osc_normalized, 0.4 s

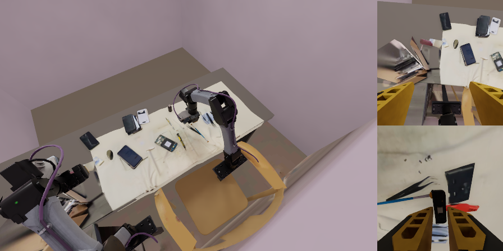R 373 -302 32, -4 0 -100, 99 -13 -4, 19. L 271 357 310, 47 0 -88, 2 -100 1, 93. Camera -105 67 939, 43 -30 -85, -58 -82 0

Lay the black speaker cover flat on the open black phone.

[-0.007, -0.002, -0.015, 0.003, 0.009, 0.001, 0.69, 0.000, 0.000, 0.000, 0.000, 0.000, 0.000, -1.00]
